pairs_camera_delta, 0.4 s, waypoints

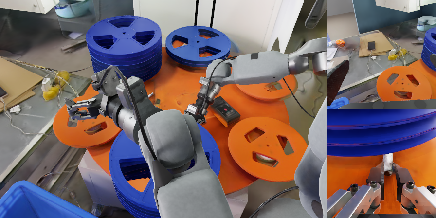R 68 120 998, -49 87 -6, -80 -42 43, 14. L -187 -49 635, -67 -31 68, 72 -51 48, 100. Camera 808, -1 -70 -72

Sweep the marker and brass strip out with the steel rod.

R: position x=-35 y=-7 z=+8 rotation rx=+0.5 ry=+3.9 rz=+4.2 grip=-14
